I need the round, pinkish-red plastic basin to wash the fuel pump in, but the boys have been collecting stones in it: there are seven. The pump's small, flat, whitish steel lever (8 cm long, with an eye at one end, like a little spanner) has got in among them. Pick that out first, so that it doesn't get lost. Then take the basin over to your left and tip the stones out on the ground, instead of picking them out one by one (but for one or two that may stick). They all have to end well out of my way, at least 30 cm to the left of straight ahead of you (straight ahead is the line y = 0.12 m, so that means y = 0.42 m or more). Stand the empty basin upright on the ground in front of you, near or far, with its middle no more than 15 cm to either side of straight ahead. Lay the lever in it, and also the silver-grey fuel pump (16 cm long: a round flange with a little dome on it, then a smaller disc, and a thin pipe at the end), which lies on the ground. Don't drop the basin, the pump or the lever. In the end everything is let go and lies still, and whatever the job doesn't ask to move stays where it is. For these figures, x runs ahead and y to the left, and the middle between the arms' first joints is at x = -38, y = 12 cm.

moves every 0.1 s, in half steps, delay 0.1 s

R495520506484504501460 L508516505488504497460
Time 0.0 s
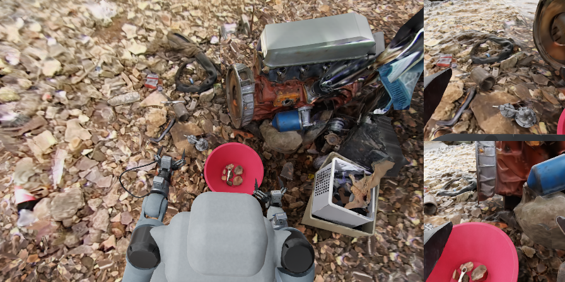C569 R565804327492528596600499508102e576750171 L458799362518526595598501482102e427778202

R489540513468508503460 L517532511477510492460
R484532521466510503460e527552534 L519526516477512492460
R484530523466510503460e534566547 L518530519475512492479e459520558
R478530524466508503471 L518532519473512492491e453518566
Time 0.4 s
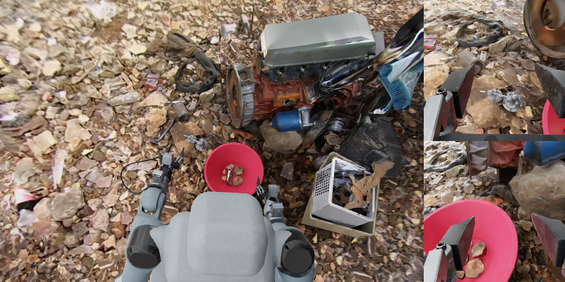C569 R564813328498550587600501501054e577757176 L462806363526540588597491475057e424781208

R480530526466510503484 L516534519475512494500
R480530528468510505500e618584623 L519534516475510492500
R480530530468510505500e722560683 L519536514473510492500e416488583
R480550522460506497500e728546732 L519532514475512492500e366454599
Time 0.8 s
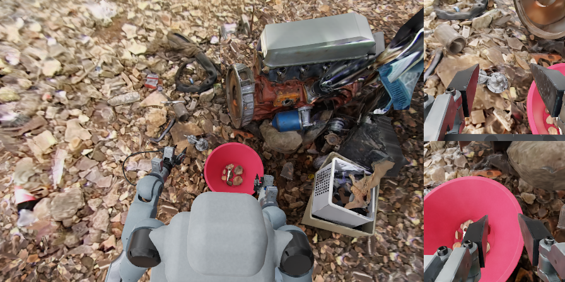C569 R560820332502569573599506492032e584773192 L467813366536554576593479471052e416784222

R478564520452506496500e650550739 L515540511474514496500
R478570522449506494500e578552724 L519544507473512494500
R474568528454506496500e520552697 L517542507473512494500e422446597
R467558539466506497500e480548650 L514542503473512494500e428440598
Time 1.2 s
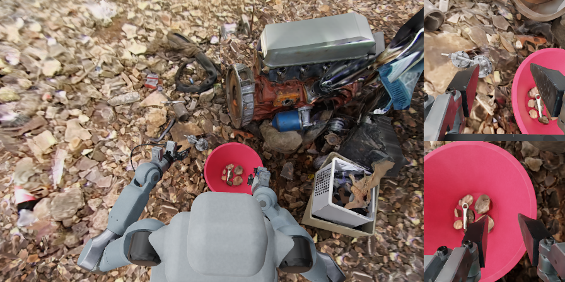C569 R555832334504587549599504485032e608782227 L472821367547565560588466468052e395775241

R463548541478506498500 L510540503474512496500
R456550528482504499500 L514542499473512494500
R458548525486502499500e537468633 L514542499473512494500e465444591
R464544529492498495500 L512544495473512494500e469438593
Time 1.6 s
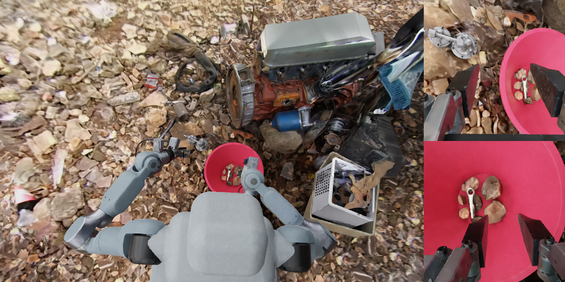C569 R545843340505594533598502480032e607786254 L476828366556572542583454468052e385765259

R452546522494498498500 L509542493474512496500
R447546518 L511542491473512494500
R451548518496500500500e476500556 L511540489473512494500e495442593
R455554516e485492561 L505544488472510496500e502438596
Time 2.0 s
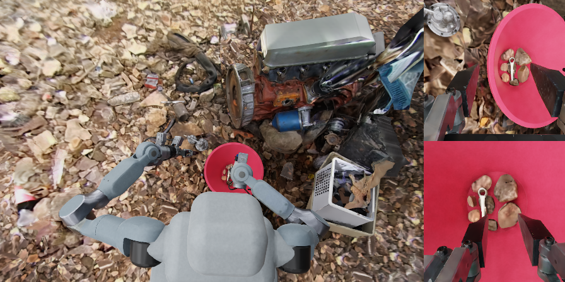C569 R535852344505596529598501481032e602787266 L481836363564574521576443471052e382755277

R468554521496500498500 L505544490474512496500
R477558512 L505542492476510496500
R489554509 L505536492480508498500
R498548504e500492522 L500528494484508497500e526462568
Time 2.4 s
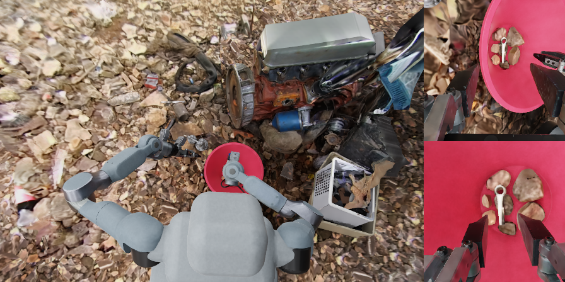C569 R528862348504596527598501481032e598787274 L484843360569573503571434477052e384745294

R498528500e506486526 L498518496490504499500e518468547
R506520504 L494516500494502502500
R504522504 L502514496492504499500
R504524500 L508512495492504497500
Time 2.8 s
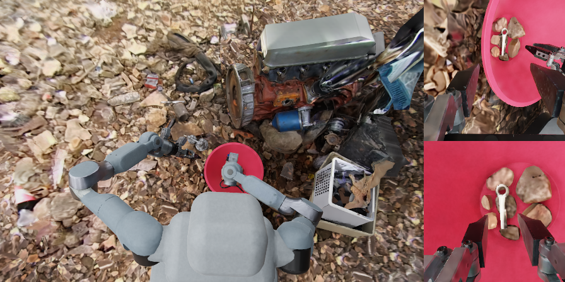C569 R528868348504596526598501481032e598786277 L485846359570571495569431480052e388740303

R502520500 L502512498492502499500e521482532
R500518498498500500500e501494514 L500510498494502500500e519480533
R502518500e503492516 L500512500496504500500
R504514504 L502510498494502498500
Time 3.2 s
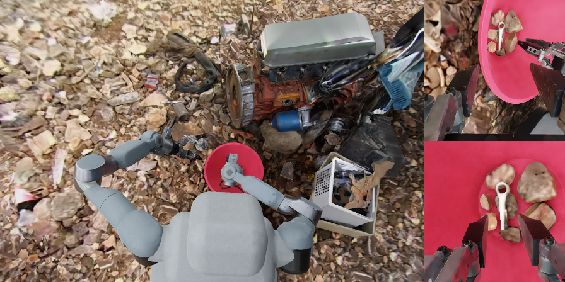C569 R527872348504597526598501481032e598786278 L486848358571570489568429482052e392738309

R506516502 L500512498494502500500
R504510500 L500506500e514486521
R502504500 Le507488513
hold
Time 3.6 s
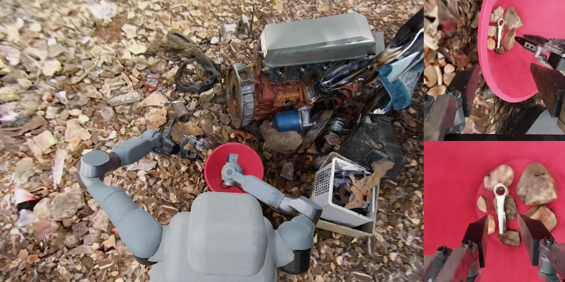C569 R528874349504597526598501481032e598785279 L487849358571569486567428483052e394737312

hold
hold
R503520516500498498500
R507538534500496498500
R511544535
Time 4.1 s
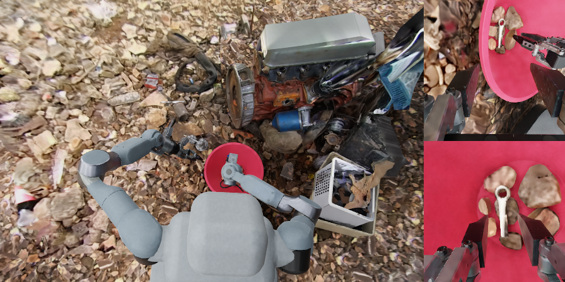C569 R528876351504597526598501482032e597786280 L486850358571569486567428483052e394737312

R512544529498498498500
R507544513
R507540507
R504532500
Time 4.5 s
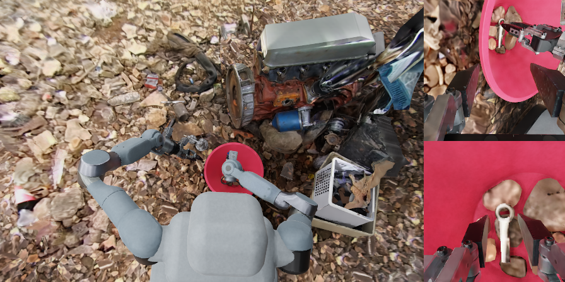C569 R529885356504597525599500483032e594786283 L486850358571569486567428483052e394737313

R502524498
R502516498
R502512498
R500506500
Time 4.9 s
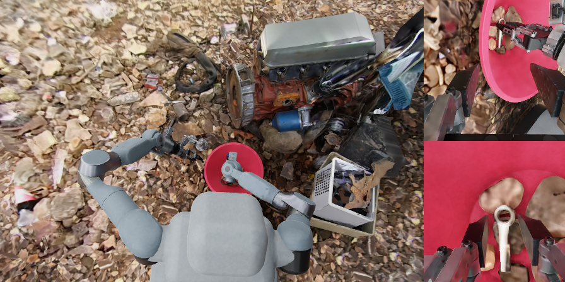C569 R529889356504597525599500483032e593786283 L486850358571569486567428483052e394737313

hold
R500500498500500500468
R502500500500500500468e507492509
R500500500500500500477e507492509
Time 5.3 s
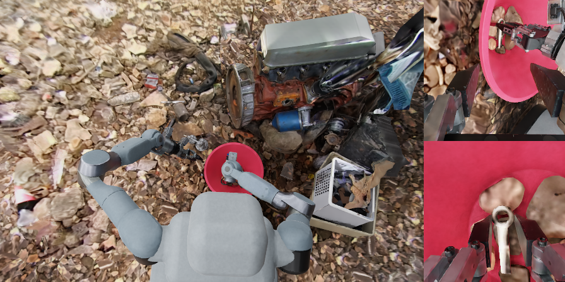C569 R529890356504597525599500483024e592786283 L486850358571569486567428483052e394737313

R500500498500498500477
R500500498500500500477
hold
R504456500
R506410500
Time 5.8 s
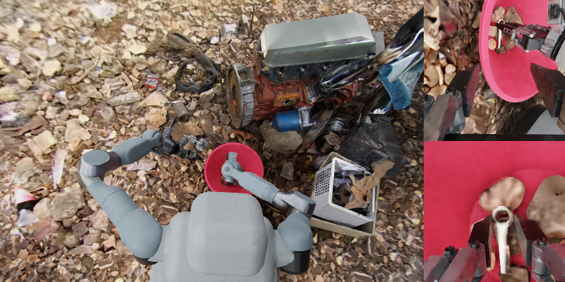C569 R530889355505597524599499483024e594785284 L486850358571569486567428483052e394737313

R519394507506498502490
R533402505508498501490
R546430498506500500490
R542444499506500502490
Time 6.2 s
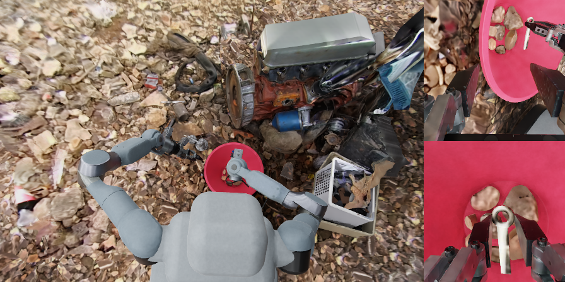C569 R536871355506596527599499483024e604781282 L486850358571569486567428483052e394737313

R546452494506500500490
R548454494
R544456494504498502490e553460488
R548454496506498500490e553456488
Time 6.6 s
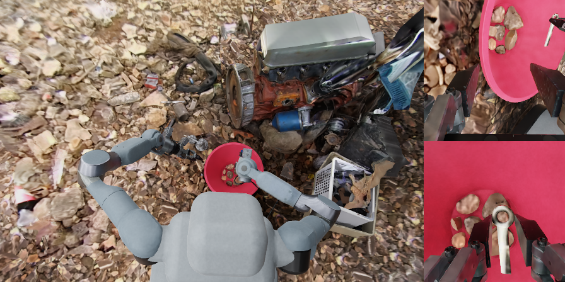C569 R546861354506595530599499483024e614775278 L486850358571569486567428483052e394737313

R548452496506500500490
R544454494506500500490
R548454498506500500490
R546454496506500500490
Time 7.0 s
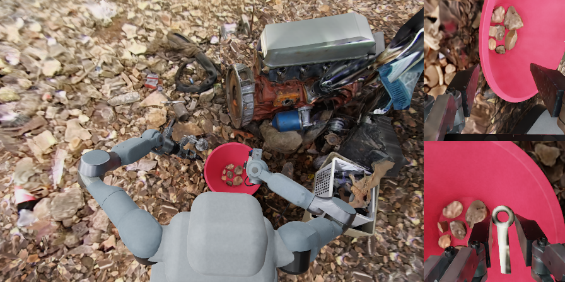C569 R557852353507594534599499483024e624767274 L486850358571569486567428483052e394737313

R546454496506500500490
R544456492506500502490
R548456494
R548454494504500500490e540444477
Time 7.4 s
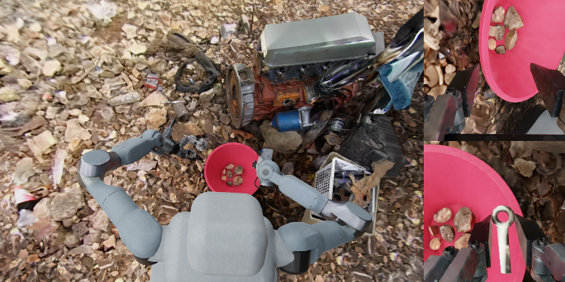C569 R567843352507592538599500483024e632758269 L486850358571569486567428483052e394737313

R548454496506500500490
R546454496506500500490
R526472498
R506490500
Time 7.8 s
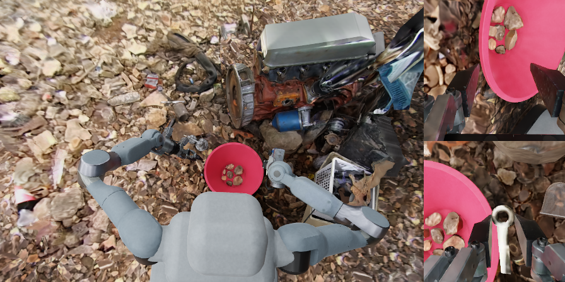C569 R577835351508591541599499483024e638748264 L486850358571569486567428483052e394737313

R496498498
hold
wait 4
L508524497
L516546497
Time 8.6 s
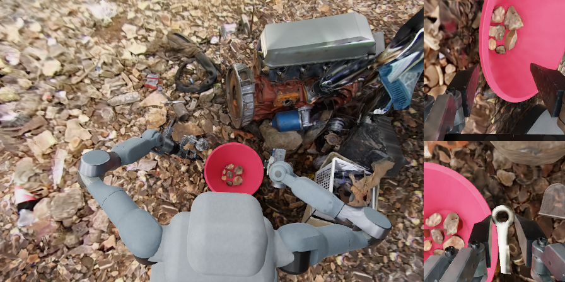C569 R577834351507591541599500483024e639747263 L487850358571569487567428483052e395737313

L519560488500500500500
L515562491e538522525
L519560490e542518529
L521558490500502502500
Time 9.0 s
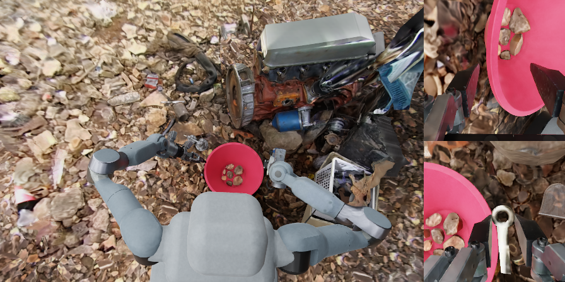C569 R577834351507591541599500483024e639747263 L492861357572568487566427483052e401743316

L530550494
L533550489
L539546491
L539544491e545526514
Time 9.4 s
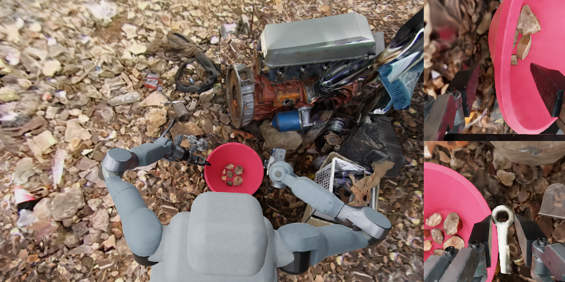C569 R577834351507591541599500483024e639747263 L499870356571569487566427482052e409748320

L528532494500500500479e537514515
L513526493500502502479
L500514500500500502460
L500506498500500500466
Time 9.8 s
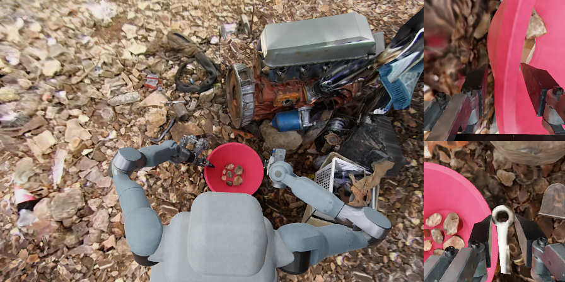C569 R577834351507591541599500483024e639747263 L504876355572569487566427482028e416752322

L498502498500500500479
L500500498500500500485e509488511
L500500498500500500485e509486513
L502498498500502500485
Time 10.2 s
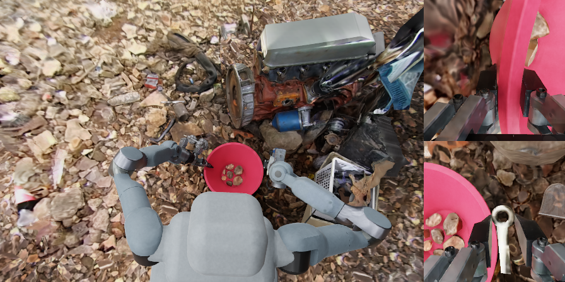C569 R577834351507591541599500483024e639747263 L504877355571569487567428482017e417751322

L506476498500500502490
L508454497498500504490
L514420501497500510490
L527390508495498512490
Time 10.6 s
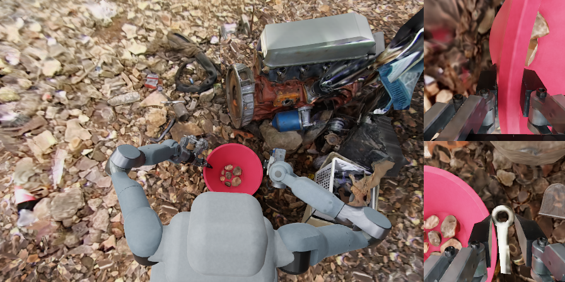C569 R577834351507591541599500483024e639747263 L502874354566574486571432482017e415746324

L537412509
L534450503500500494490e503468514
L516484497e507486509
L508492497
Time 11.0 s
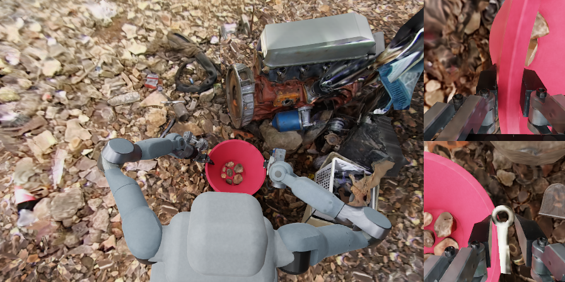C569 R577834351507591541599500483024e639747263 L505862355562577486575436482017e411737326

L514488503498498494490
L516486503498498494490
L510490503
L504494502
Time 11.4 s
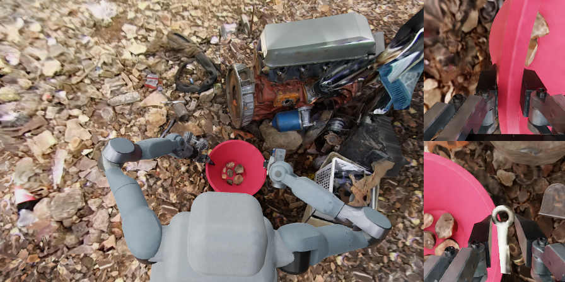C569 R577834351507591541599500483024e639747263 L505862355563576485574435483017e412737326

L504496500
L504498500
hold
hold
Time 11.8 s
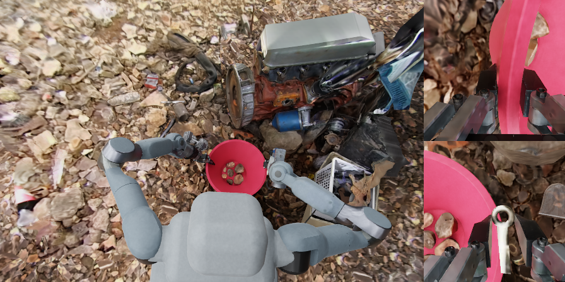C569 R577834351507591541599500483024e639747263 L506861355564576485574435483017e412736326

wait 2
L473490512502510504490
L448480524505522508490
L438480533505524512490
L439480537507522511490e526452526
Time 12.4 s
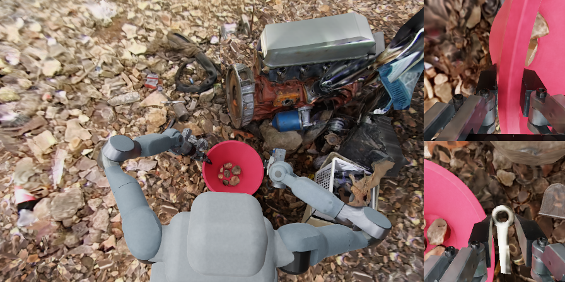C569 R577834351507591541599500483024e639747263 L500859356560578479573437475017e413733328

L436476533507526509490e532446527
L436480531505524512490
L431482534507522513490
L431478534507524511490
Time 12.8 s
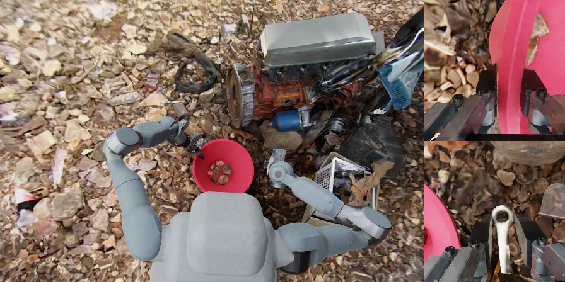C569 R577834351507591541599500483024e639747263 L489854362550582472571443460017e418724332

L440478529505522510490e536458519
L440480533509522509490e542454521
L429478534511526513490
L430480532509522513490
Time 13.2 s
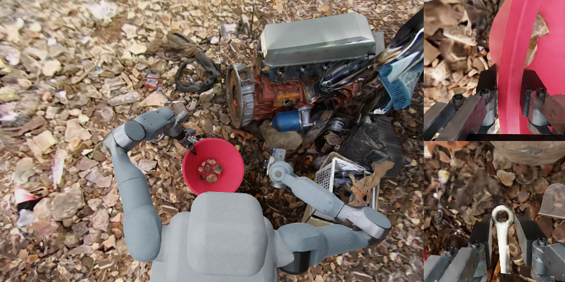C569 R577834351507591541599500483024e639747263 L478849366541585468565448445017e424716335

L434480533509522511490
L436474531511526509490e529464510
L442478529511522509490e529464508
L432478532511522513490
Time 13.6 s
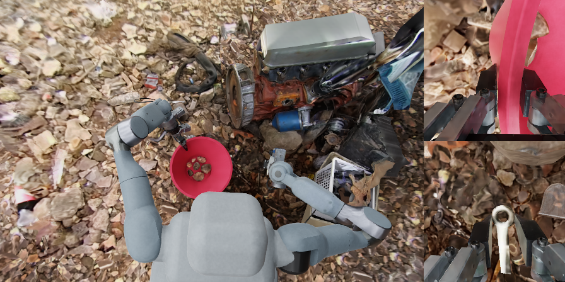C569 R577834351507591541599500483024e639747263 L467844371530589467557455431017e428710337

L428476532513526513490
L444482529511520511490
L446480530513520509490
L440476529515526509490
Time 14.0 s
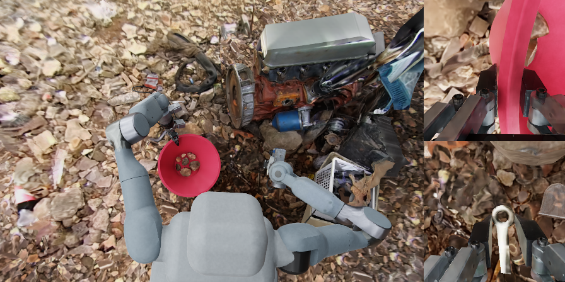C569 R577834351507591541599500483024e639747263 L457839376519593470547464419017e430704337

L425472536519528511490
L423472540519528511490
L440480529515518509490
L440484531517518507490
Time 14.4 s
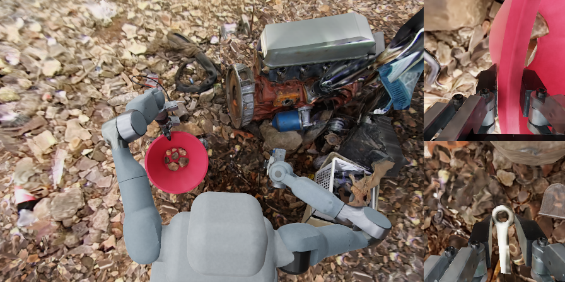C569 R577834351507591541599500483024e639747263 L446834382509597477531475408017e429697336

L433480536519522507490
L431482534517518509490
L431482536519518507490e464480481
L431482538523520506490e456480477
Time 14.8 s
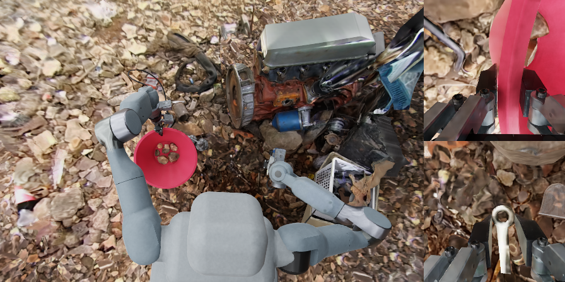C569 R577834351507591541599500483024e639747263 L436830387504599487518486403017e426692333

L435482537520516504490
L437484537520518502490
L429486536522520502490
L422488532520516504490
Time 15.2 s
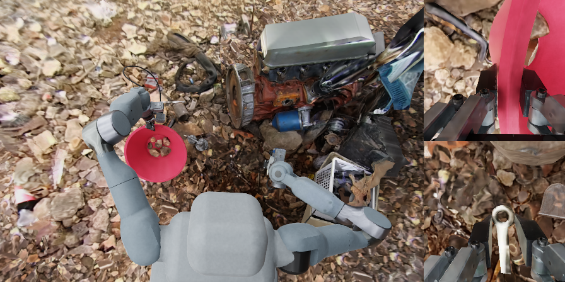C569 R577834351507591541599500483024e639747263 L426827394503600500503500400017e419688330

L422488528522516504490
L424488528524520502490
L428488522520516500490e449496468
L425488518522518500490e443500463
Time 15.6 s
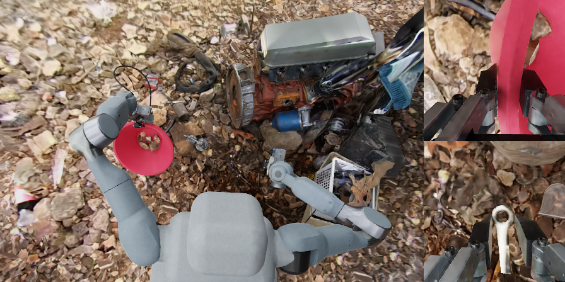C569 R577834351507591541599500483024e639747263 L413825398503599513490513401017e411686324

L428486522526522498490
L426478526530524496490
L422474524530526496490
L422474524531522491490
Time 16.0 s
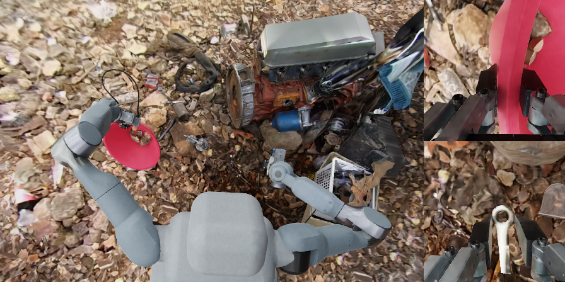C569 R577834351507591541599500483024e639747263 L400823400510596528473530408017e400686316

L422472528535516491490e435524445
L436476549539506489490e444538456
L457482568539500487490
L477478566541500485490
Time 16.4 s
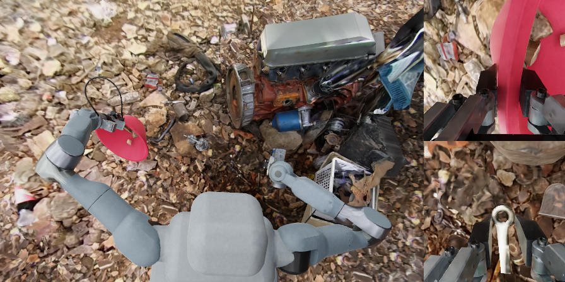C569 R577834351507591541599500483024e639747263 L388820405520586546468551420017e389691307

L476474554543498484490
L466466521543498484490
L459462491541498487490
L456462475541498485490e448536426
